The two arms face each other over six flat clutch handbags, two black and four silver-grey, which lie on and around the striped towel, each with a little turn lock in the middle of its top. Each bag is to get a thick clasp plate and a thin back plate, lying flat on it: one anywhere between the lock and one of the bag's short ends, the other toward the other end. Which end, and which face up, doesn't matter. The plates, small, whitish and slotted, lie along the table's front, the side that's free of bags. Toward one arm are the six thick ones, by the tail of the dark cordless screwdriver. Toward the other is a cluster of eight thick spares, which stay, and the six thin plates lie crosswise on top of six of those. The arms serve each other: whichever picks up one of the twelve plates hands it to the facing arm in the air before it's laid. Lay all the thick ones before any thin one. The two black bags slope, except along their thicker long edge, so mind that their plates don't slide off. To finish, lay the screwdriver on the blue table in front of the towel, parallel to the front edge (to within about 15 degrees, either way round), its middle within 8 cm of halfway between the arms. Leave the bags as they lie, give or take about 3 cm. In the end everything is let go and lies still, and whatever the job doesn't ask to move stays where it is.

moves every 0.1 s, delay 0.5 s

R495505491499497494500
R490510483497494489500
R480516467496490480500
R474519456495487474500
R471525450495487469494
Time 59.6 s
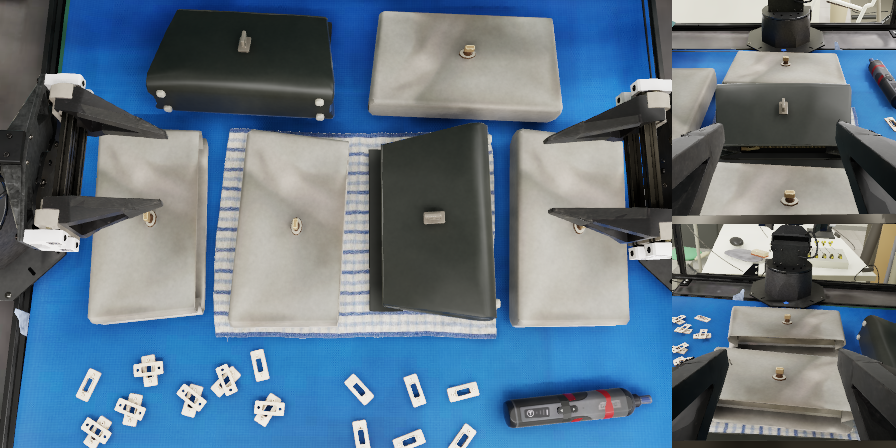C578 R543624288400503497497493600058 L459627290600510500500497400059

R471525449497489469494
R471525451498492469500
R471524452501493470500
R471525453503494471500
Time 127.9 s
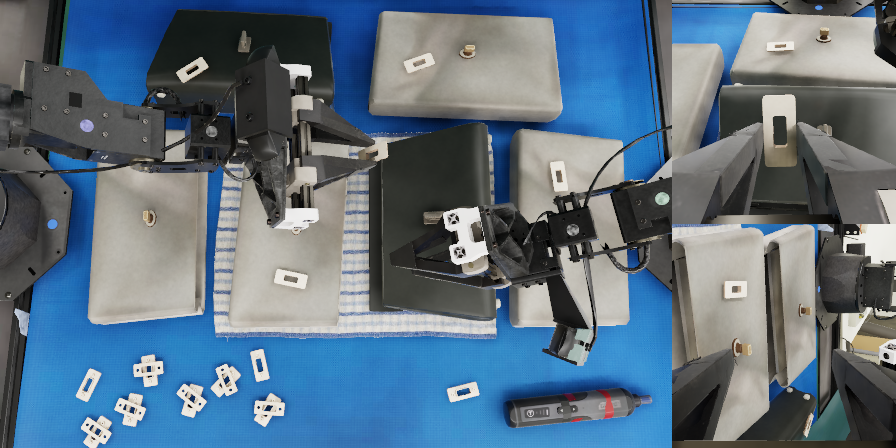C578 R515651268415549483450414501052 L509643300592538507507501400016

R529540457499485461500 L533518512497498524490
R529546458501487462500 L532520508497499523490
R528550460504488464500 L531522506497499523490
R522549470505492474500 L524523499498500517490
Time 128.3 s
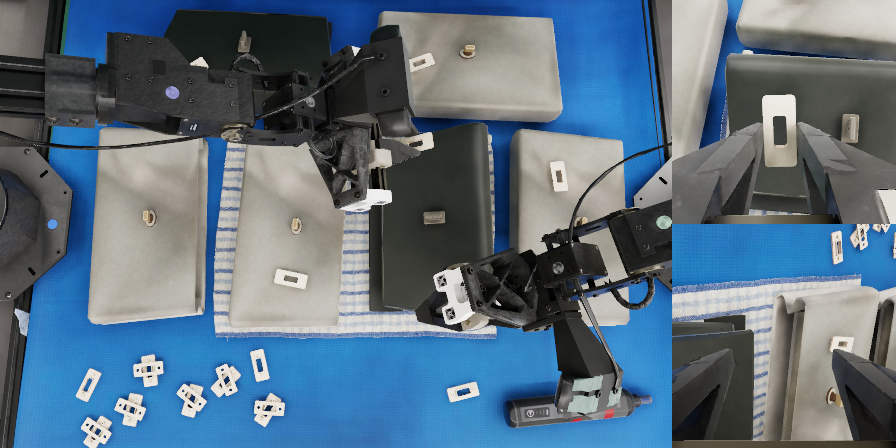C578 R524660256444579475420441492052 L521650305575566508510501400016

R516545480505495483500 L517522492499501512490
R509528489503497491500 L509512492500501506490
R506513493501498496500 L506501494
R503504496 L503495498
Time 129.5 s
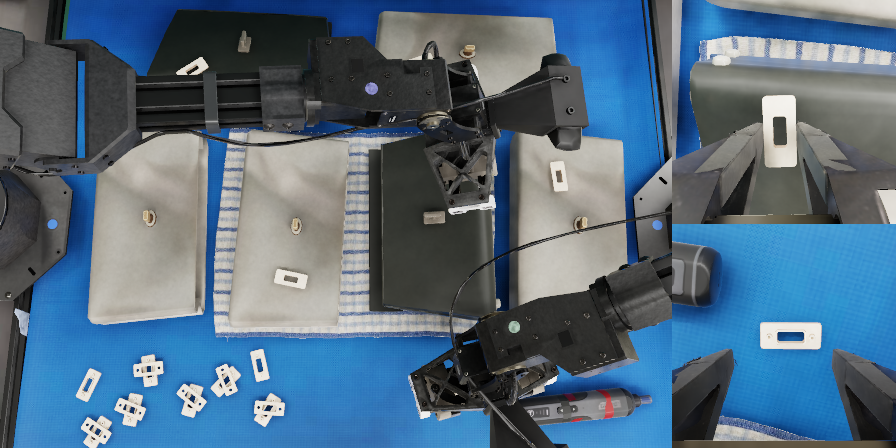C578 R538687237508597475404501473052 L538667305538592504509501400016

hold
L500498500
L500498501
L500498501
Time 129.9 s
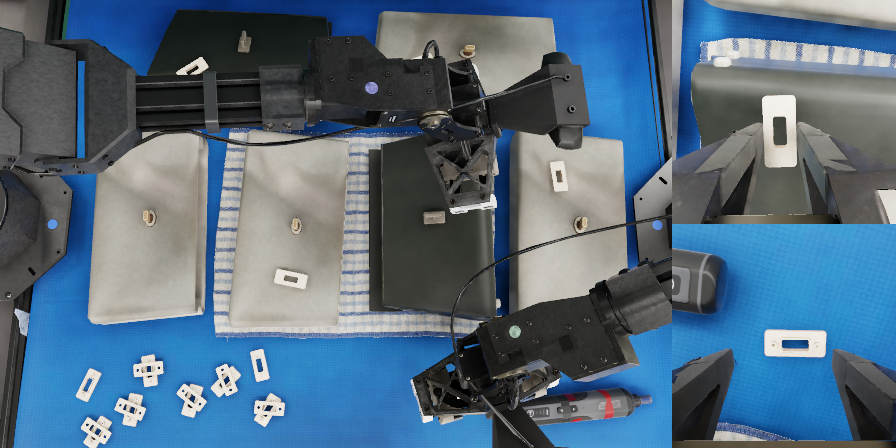C578 R539687236509596475404502472052 L538666305539592504510501400016

L500498501
L500498500
L500498500
hold
L500498500
L500498500
L500498500
hold
R497507502500502500500 L503505503
R494512503500503500500 L506511508500499500490
R494515502 L507516507
R495515501 L507524506
R496512500 L506524501
R498509498 L505521496
R498505499 L503516497
R499502500 L502514497
L501512498
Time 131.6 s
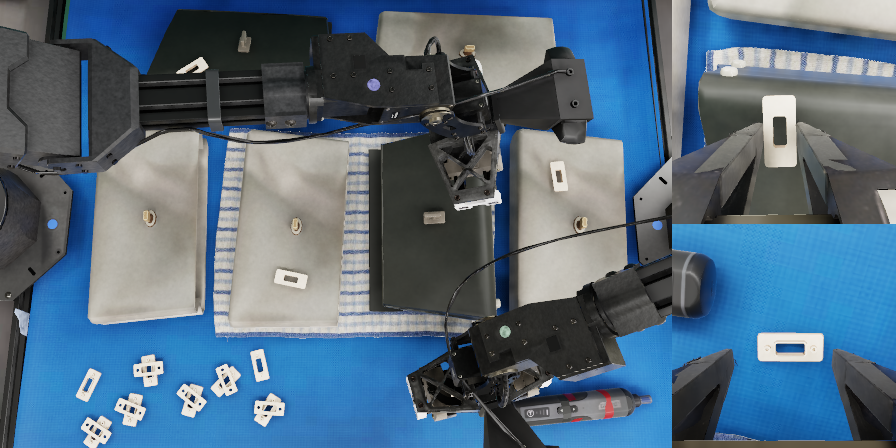C578 R538691237509596475403502474052 L539667307540591505510501401016

L501512498
L501512498
L501513498
L500510498
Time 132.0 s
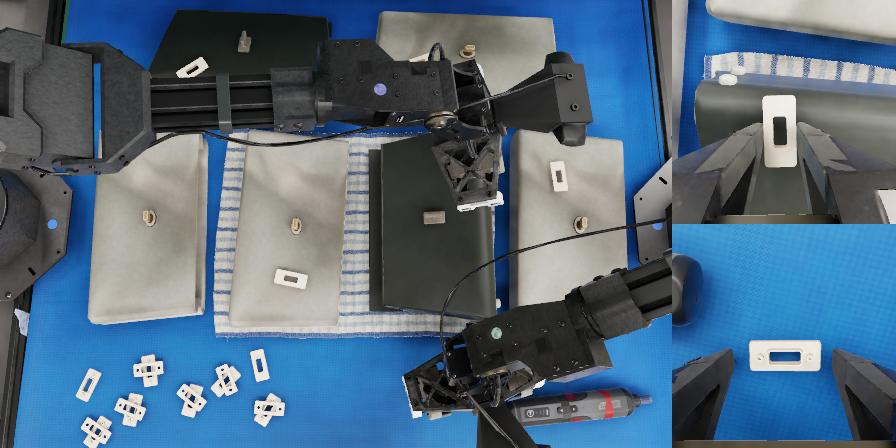C578 R537694236509596475403503475052 L541669307540592505511501401016

L501504498
L501502499
L500502499
hold
hold
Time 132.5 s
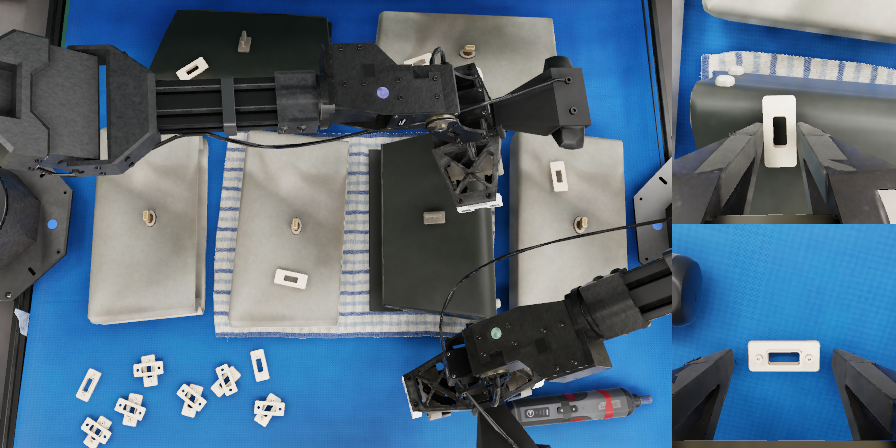C578 R537694236509596475403502475052 L541672307539592505511501401016

hold
R500500500500500500474 L499501499500501500516
R500500500500500500474 L500500500500501500516
R500500500500500500485 L499500500500500500512
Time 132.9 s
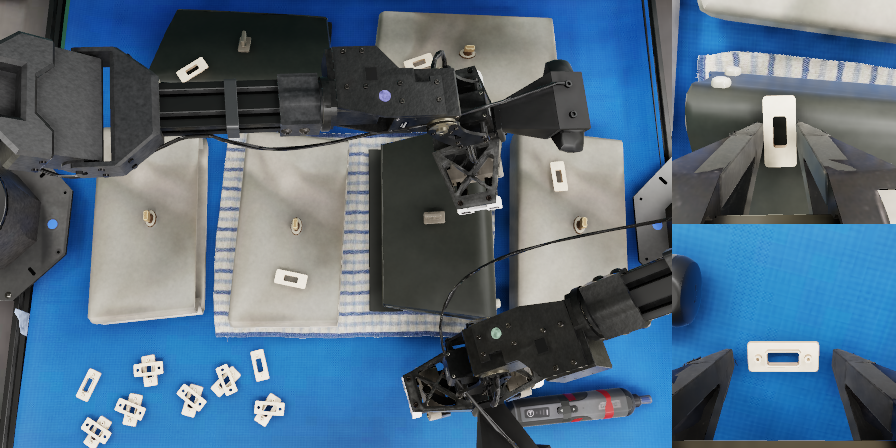C578 R537694236509596475403502474052 L541673307539592505511501401016

R501500500500500500490
R501500500500500500490
R500500500500499500490
hold
R500487500 L495490499500500498500
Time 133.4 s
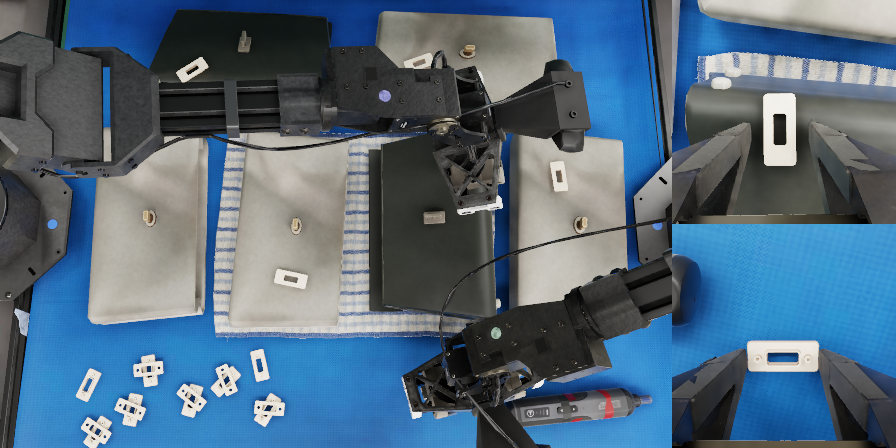C578 R537694236509596475403502475038 L541673307539592505511501401030

R500474500 L491480499500500496500
R493453508496502507490 L481468498501500489500
R486435515493504514490 L473462498502500483500
R478438528493507523490 L468463498502500479500
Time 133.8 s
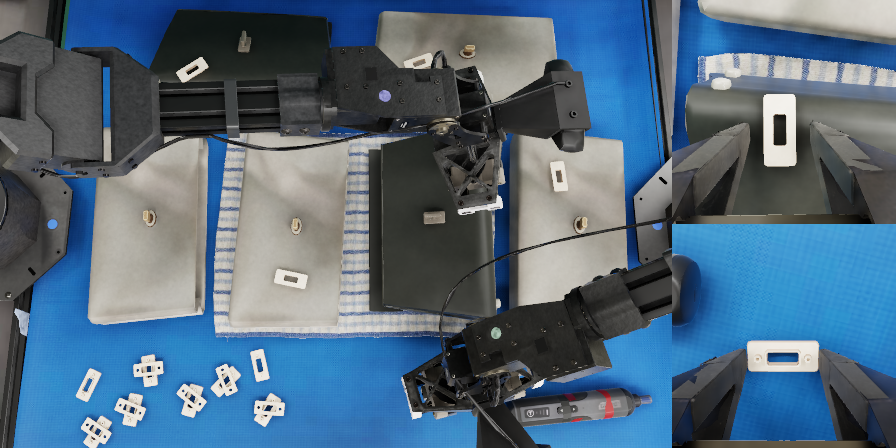C578 R537694236509596475403502474038 L541673307539592505511501401032

R477450536494509528490 L465470496502500478500
R475461539498511533490 L464476496502501478500
R474467540502514535490 L463479495502501478500
R474471540504514536490 L462482495502501478500
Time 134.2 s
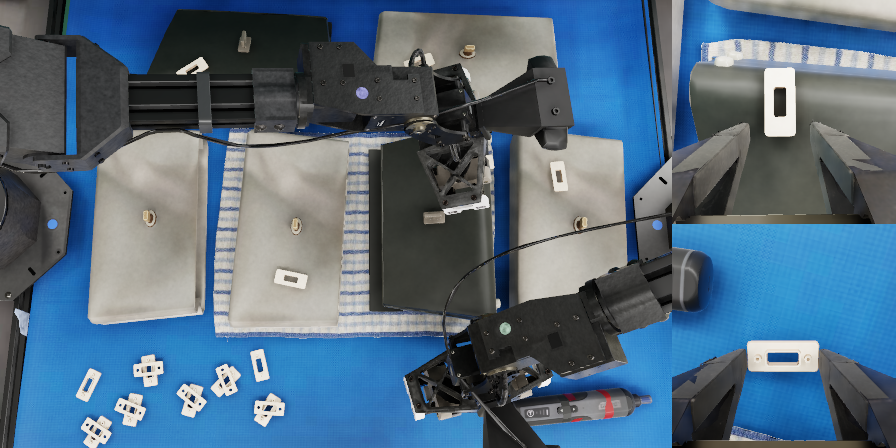C578 R536685237506596473403498474038 L536669306545589505511501401032

R474473540504515535490 L461484494502500478500
R473475541503514533490 L461486493502500478500
R473476540502512533490 L461488492502501478500
R473478539500509531490 L461490492501501478500
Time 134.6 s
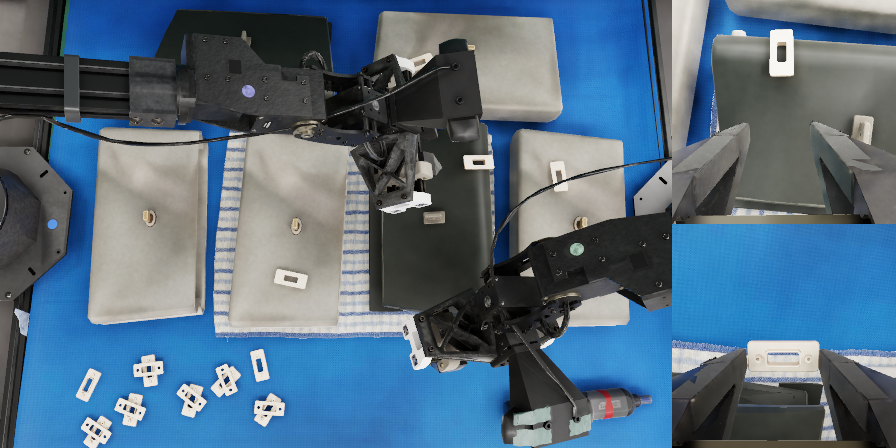C578 R527669247475591468406469484038 L526659305564577507510501401032

R474479538499506530490 L462491490502502478500
R474480535499501529490 L463492489502503479500
R475485533500497528490 L463495487502503480500
R475488531500493527490 L465495485501503480500
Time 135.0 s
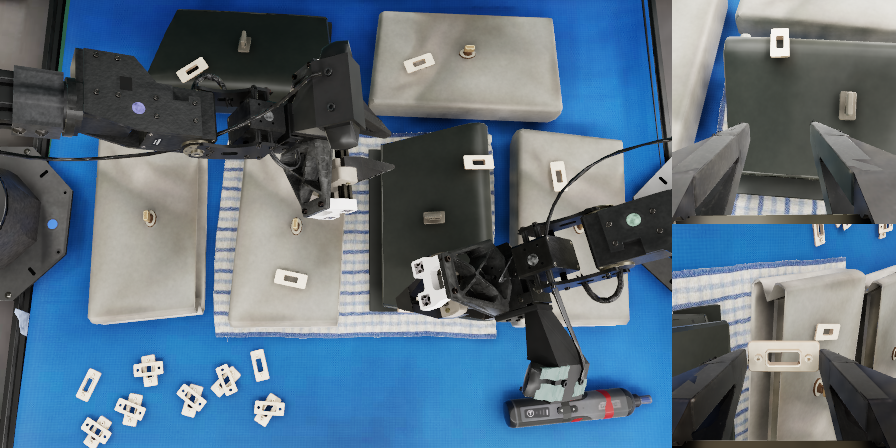C578 R516659263431569481430429497038 L511652303584553509510501400032

R474487530500490527490 L467496482501504480500
R475490524501490523490 L478499478501506485500
R476489516501490519490 L487501476500507489500
R485493505500493511490 L495506484500504496500
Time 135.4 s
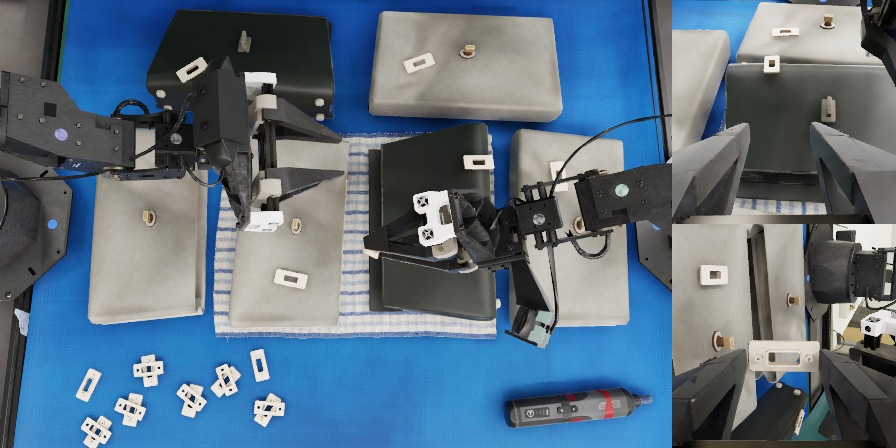C578 R505650276409538485461408502038 L498646299596527507507501400032

R493496500499496505490 L498511492
R498498498 L500514498500500503500
R499498498 L501513501500500503500
L500514501501500504500
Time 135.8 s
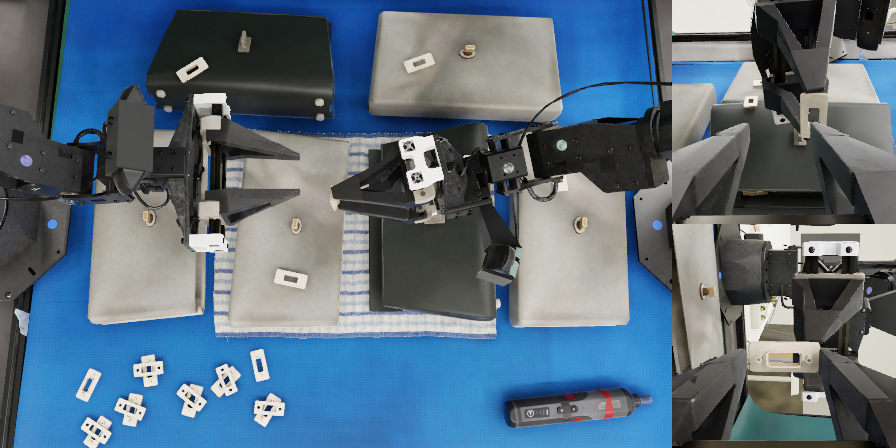C578 R496646287403510477491400498038 L488641292600503502502500400032

L501514501501500504500
L500510501
L500507502
L500504502
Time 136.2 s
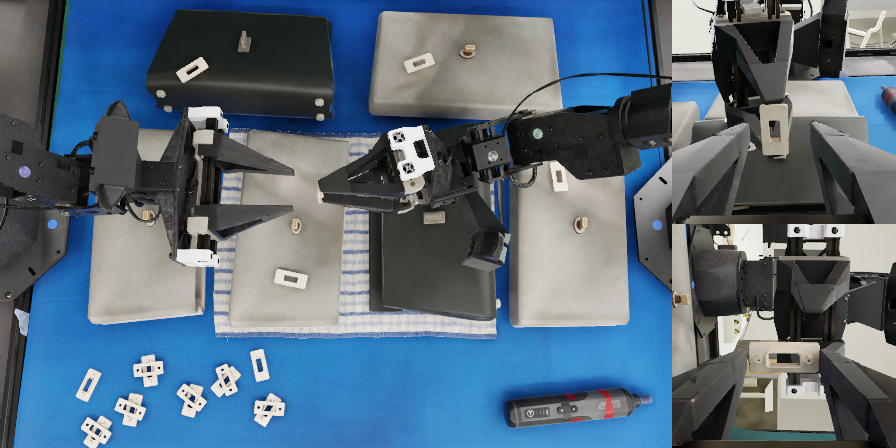C578 R493645288404503472497400497038 L488640289600498499499500400032

L500501501
hold
hold
hold
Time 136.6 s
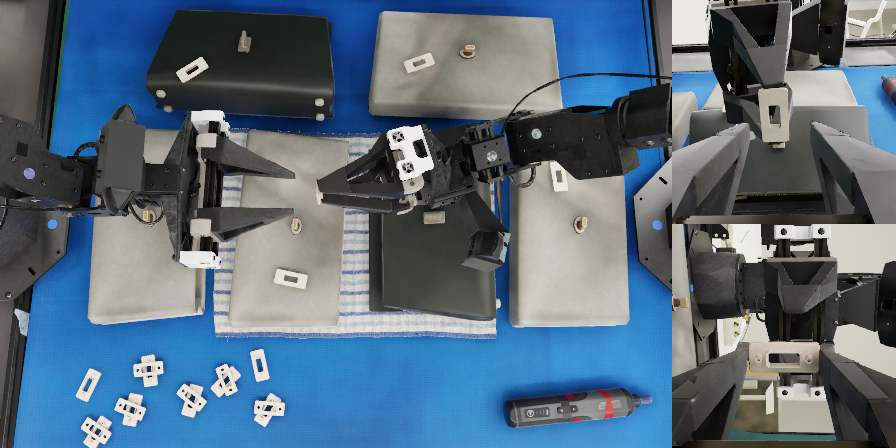C578 R493645287404503472498400498038 L488642288600501498498500400032

hold
L507498502500499499500
L514496505
L519495504
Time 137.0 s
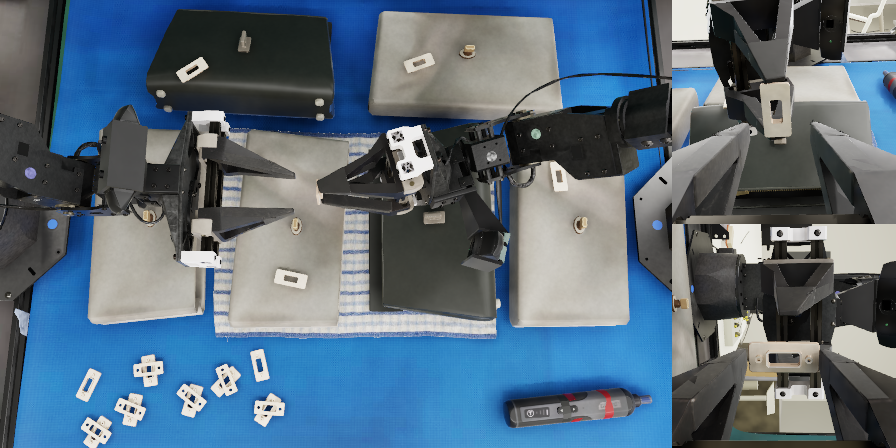C578 R493645287404503472498400499038 L488643289600502498498501400032

L519494503
L514497500
L510498498
L507497498
L505495498
L504494498
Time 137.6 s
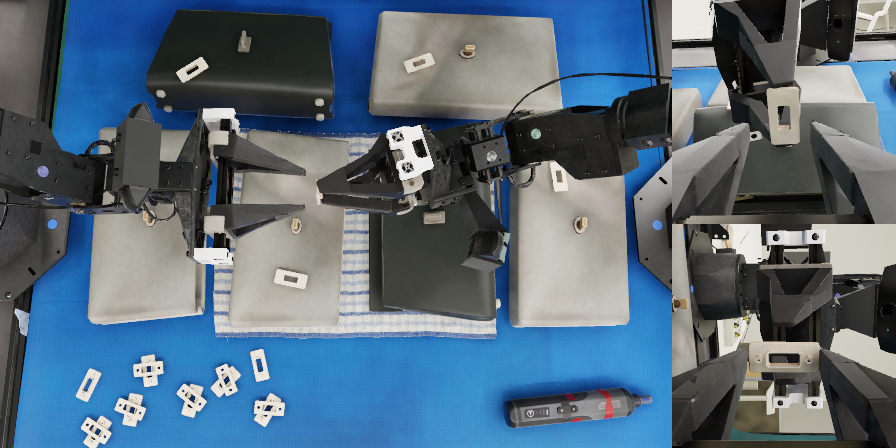C578 R493645287404503472498400499038 L491644290600502499499501400032

L504493498
L504494498
L504493498
L503495498
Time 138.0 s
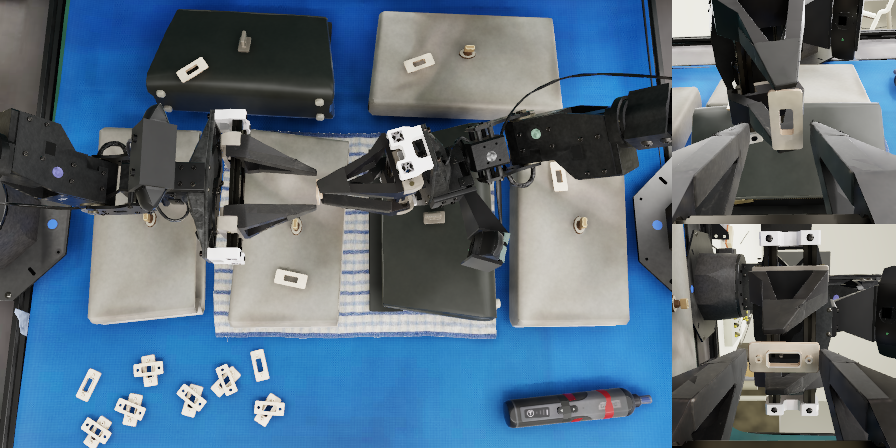C578 R493645287404503472498400499038 L493645290600503500500501400032

L502497497
L501499498
hold
hold
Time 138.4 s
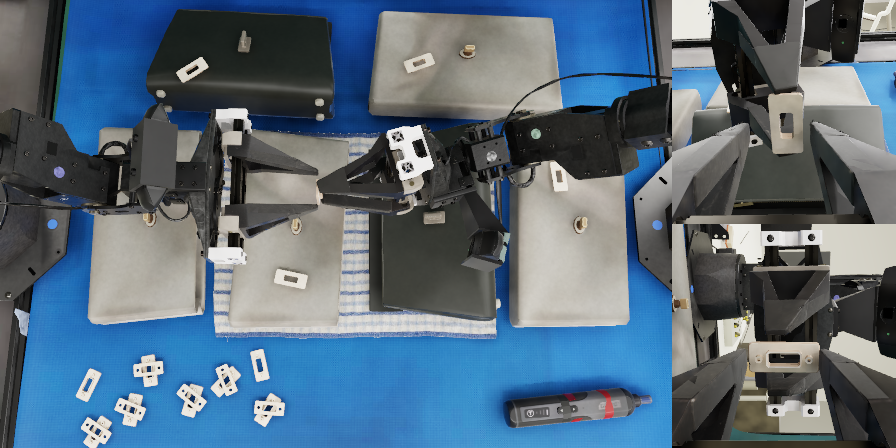C578 R493645287404503472498400499038 L494644290600502500500501400032

hold
hold
hold
hold
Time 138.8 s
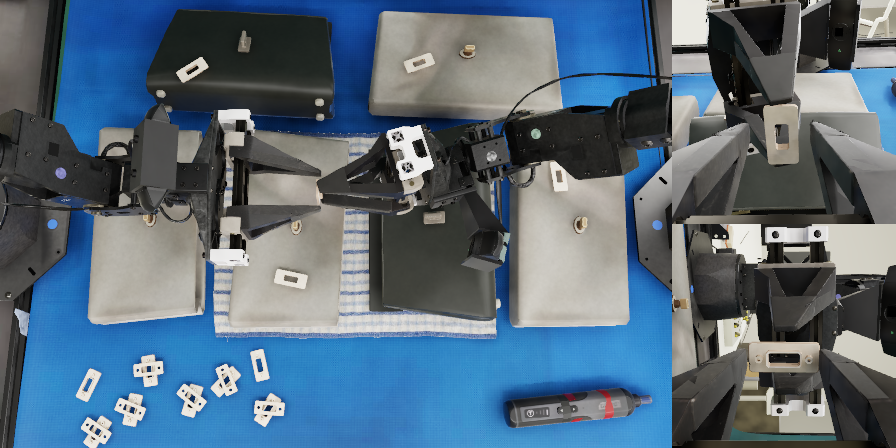C578 R493645287404503472498400499038 L494643290600501499499501400032

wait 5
L500500500500500501476
L500500499500501500476
L499500500499500500488
L500499500499500500492
L500499500500500500492
L499499500500500500492
R500499500500500500516
R500500500500500500516
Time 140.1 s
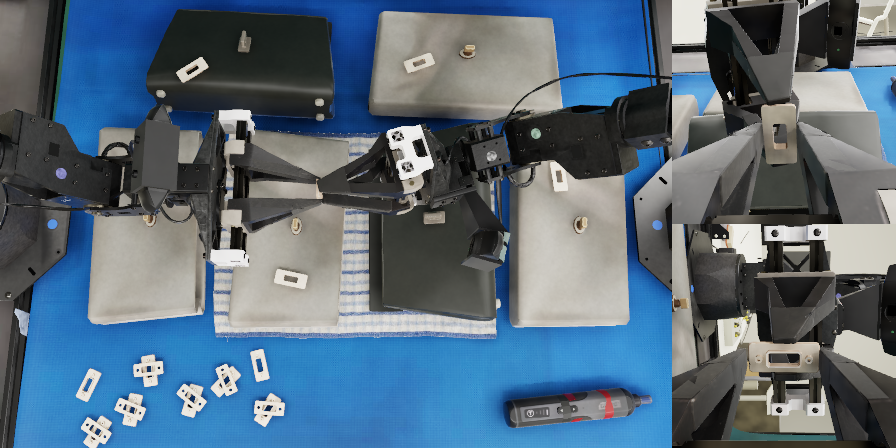C578 R493645287404503472498400499038 L494644289600501499499501400016

R500501500500500500511
hold
hold
hold
hold
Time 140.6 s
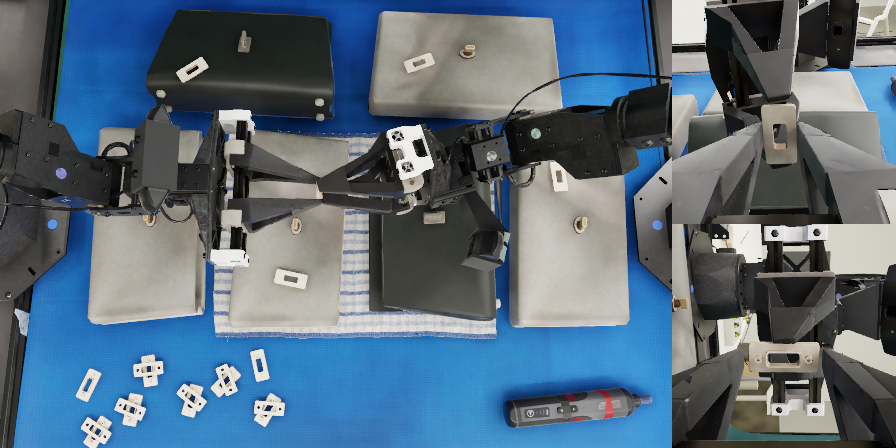C578 R493645287404503472498400499046 L494644289600502499499501400016

R507500502496501499500 L490502499500501504490
R513500504493502498500 L480504498500501507490
R518500503484504495500 L471509496500501514490
R519497504478506495500 L467513494500502520490
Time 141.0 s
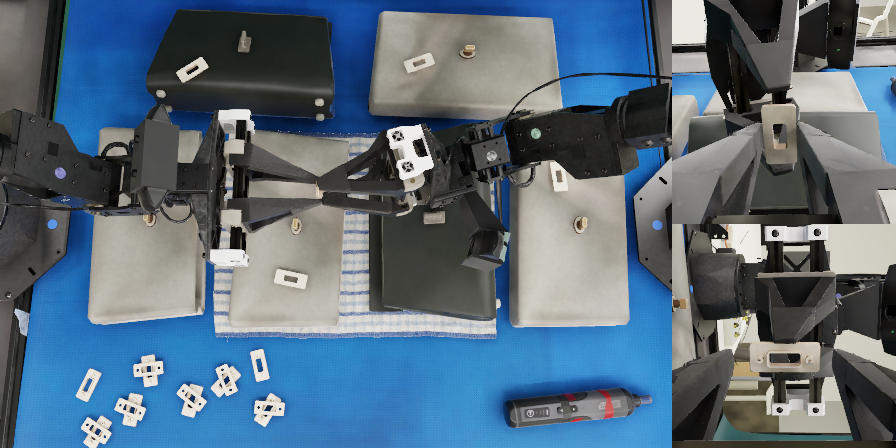C578 R493645287404502472498400499052 L494643289600502499499501400016

R516496503475506494478 L466516493501502523490
R514498499474505494478 L467517493501502523490
R512498496473504495487 L469518493501503524490
R511499494473503495500 L469519493502503525490
R509499495473504495500 L470519492503504526490
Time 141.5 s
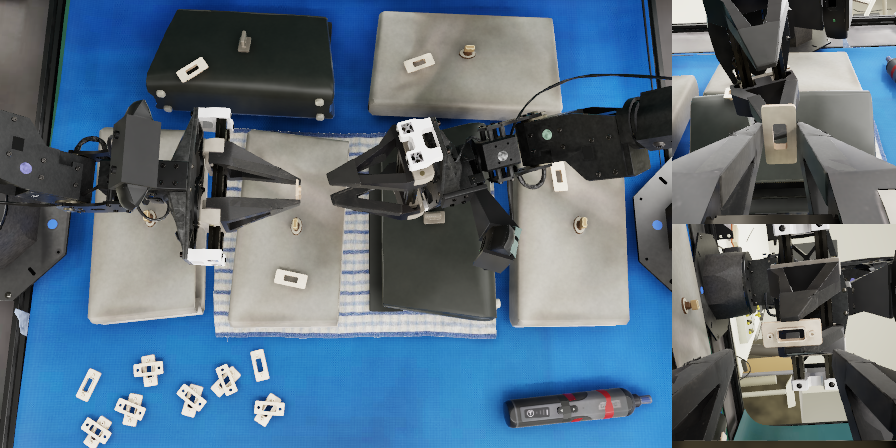C578 R495645288404503474495401509052 L489643289600508499499501400016

R509499496473504496500 L471515491503504525490
R509500495474504496500 L471513490502504526490
R508499495474504496500 L470515491502505528490
R507499495473503496500 L468517490504506531490
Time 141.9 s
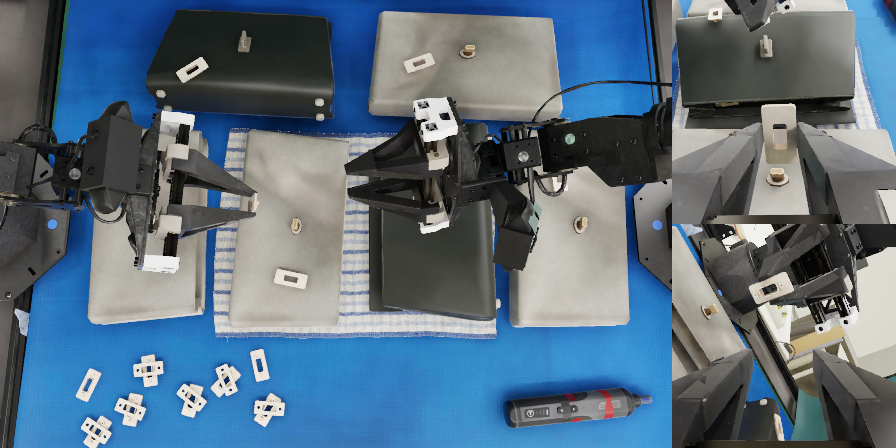C578 R500644290402502482490411545031 L476648286592538496496500400016

R507500494473503497500 L466518489504506532490
R507500495473504498500 L464521488505507534490
R506500494473504498500 L463523489506507536490
R506501494473503498500 L462527489507508537490
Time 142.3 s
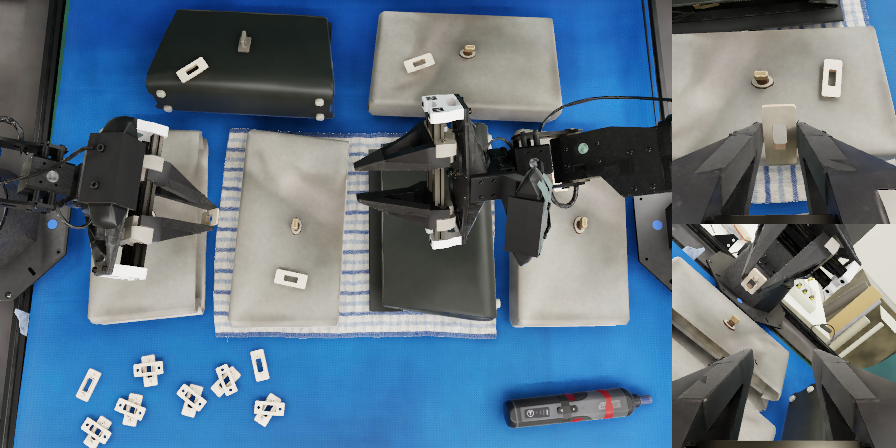C578 R502643290401502488490433573030 L464654284575565494492501400016

R506500494474503499500 L461531489508509537490
R506500495479502499500 L470532492507508529490
R505501495483502499500 L479532494506506521490
R504501495491501499500 L490521497504503512490
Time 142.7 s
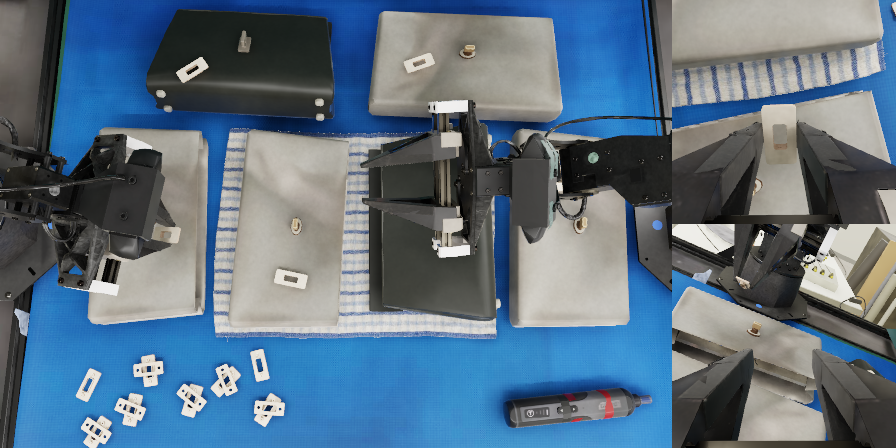C578 R503642290400502494494463593030 L451661280544589493484500401016

R503501495497499499500 L494512499502501506490
R503502494 L497506500501500504490
R503501495 L497505501501500503490
R503502495 L498504501
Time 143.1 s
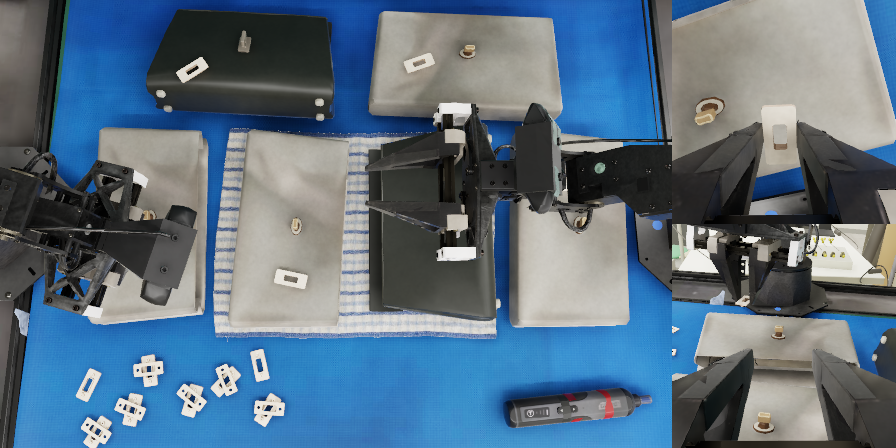C578 R504642290400502499499493600030 L438671276507600498475500403016

R503501496 L497504501
R502501496 L498503501
R502501497 L498502501
R501501498 L499502500
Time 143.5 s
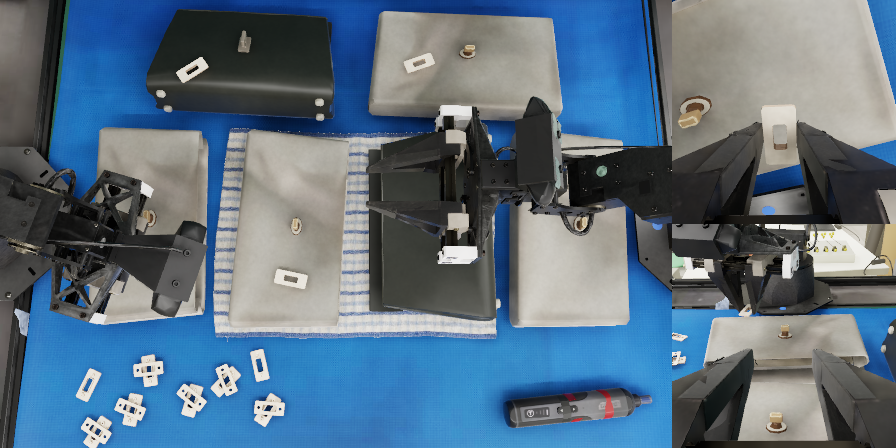C578 R504642290400502500500499600030 L437674276501600500473500404016

hold
hold
hold
hold
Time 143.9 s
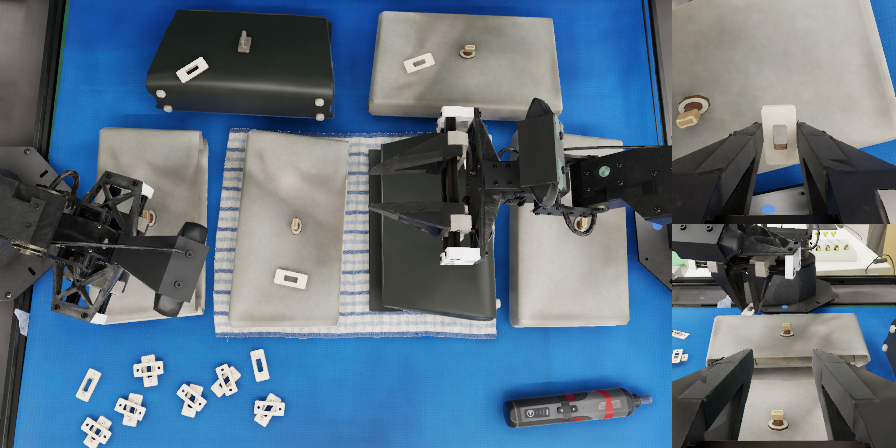C578 R505642289400503499499499600030 L436674276499600500473500404016

L503501496500501500490
L507502492500503500490
L509506492500503499490
L511508495
L510510497
L509510497
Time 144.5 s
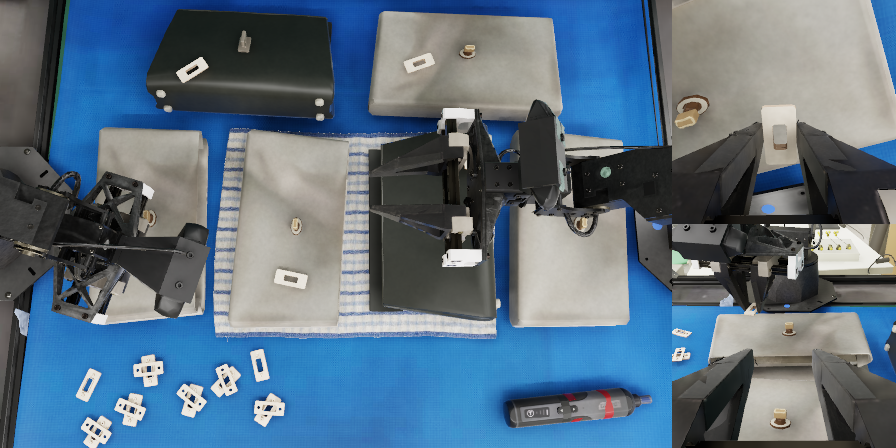C578 R505642289400503499499499600030 L436675276499600501473500404016

L506509499
L503508499
L502504500
L500502500
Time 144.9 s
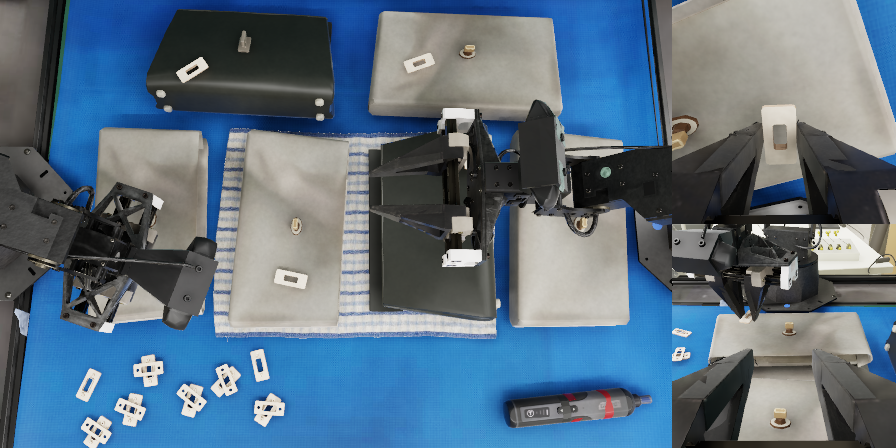C578 R505642289400503499499499600030 L437677274498600501470500404016

L499501501500500500516
L499501500500500500516
L499500500500500500512
hold
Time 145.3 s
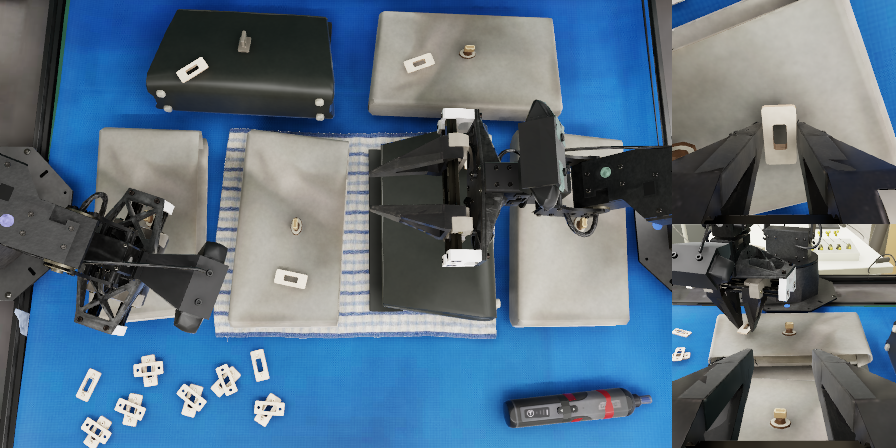C578 R505642289400503499499499600030 L440681273499600501470500404016

hold
hold
hold
L500488500
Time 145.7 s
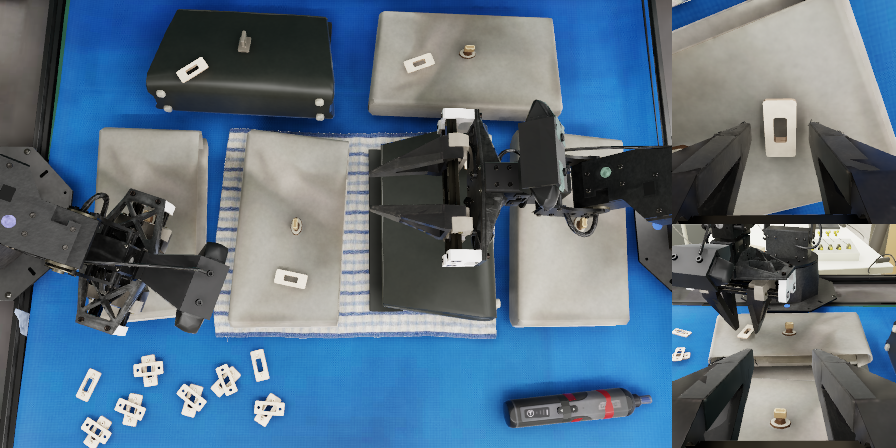C578 R505642289400503499499499600030 L440681273499600501470500404030

L501476500
L511462489499511500500
L521455479499522499500
L529464468499531498520
L532477463499535498520
L534490461499537499511
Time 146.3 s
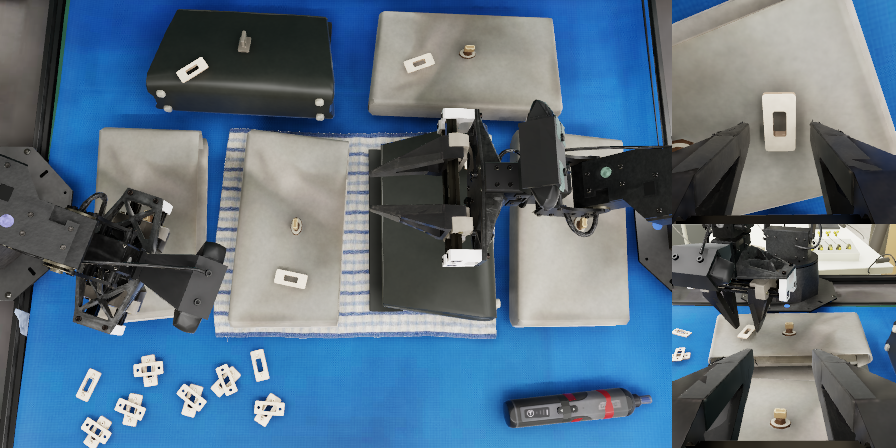C578 R505642289400503499499499600030 L439680274498600501470500404031

L536496460499537499500
L536501459499536499500
L537504458499536498500
L537509458499535498500
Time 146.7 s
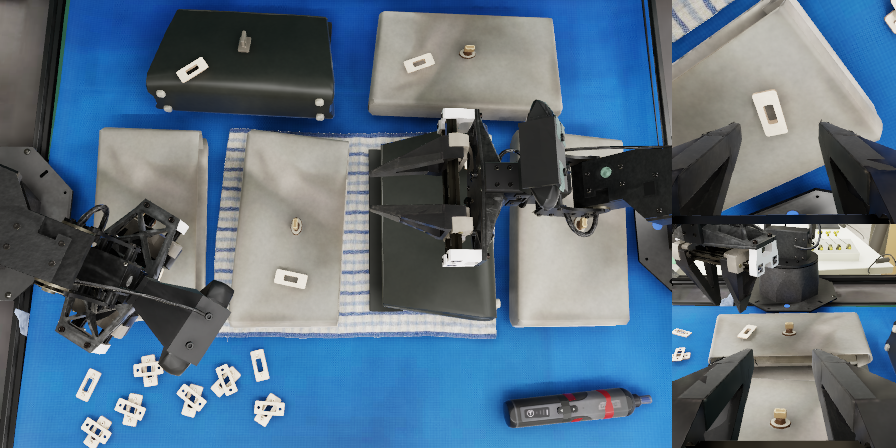C578 R505642289400503499499499600030 L444669268497600501450500413041

L538513458498535498500
L537522459498533498500
L536530460498532498500
L527531470498522498500
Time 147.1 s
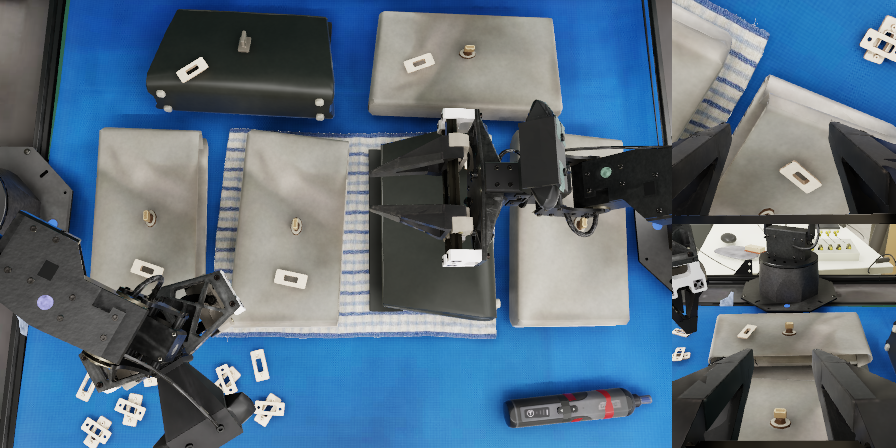C578 R505642289400503499499499600030 L455669255497600502416498446052

L517531480498513498500
L511515489498505498500
L508502494498502498500
L507494495498501497500
